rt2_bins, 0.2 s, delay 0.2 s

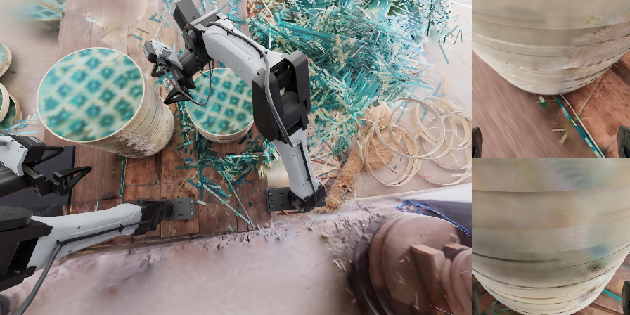R 370 183 145, -35 85 -38, 92 38 0, 98. L 167 425 143, 52 -40 -76, -60 -80 1, 98. Camera 64 3 569, 17 -6 -98, -9 -100 4

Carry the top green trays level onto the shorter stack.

0 124 129 123 120 127 128 0 147 118 127 128 130 118 0
